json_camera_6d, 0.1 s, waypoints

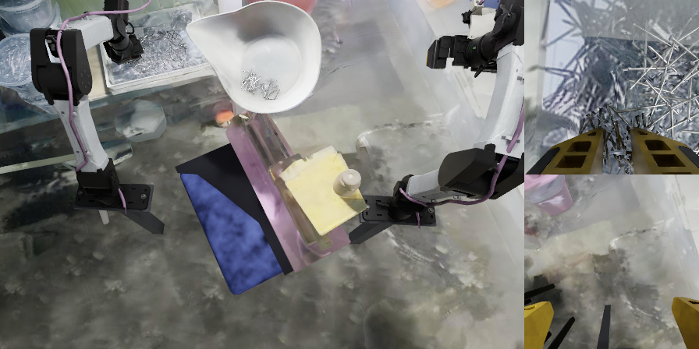R 446 -261 807, 2 -12 99, 100 6 -1, 94. L -426 -378 1133, -15 1 99, 92 -37 14, 20. Camera 969, 1 -34 -94
{"right": {"position": [0.446, -0.261, 0.807], "rotation": [0.062, -0.991, -0.120, 0.998, 0.064, -0.011], "gripper": 0.094}, "left": {"position": [-0.426, -0.378, 1.133], "rotation": [-0.366, -0.930, -0.043, 0.918, -0.369, 0.144], "gripper": 0.020}}

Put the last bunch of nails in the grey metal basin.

{"right": {"position": [0.445, -0.261, 0.807], "rotation": [0.062, -0.991, -0.120, 0.998, 0.064, -0.010], "gripper": 0.094}, "left": {"position": [-0.417, -0.373, 1.086], "rotation": [-0.364, -0.932, -0.002, 0.921, -0.360, 0.147], "gripper": 0.000}}
